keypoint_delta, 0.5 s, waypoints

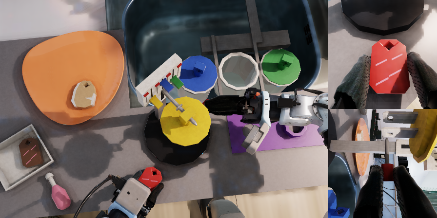R 92 658 187, -99 9 8, -9 -100 1, 13. L -35 769 43, 46 58 67, 83 -1 -56, 42. Camera 803, 0 97 26, 100 0 0

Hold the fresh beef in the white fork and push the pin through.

R500500500499490500501510500 L462500529517498472549497477
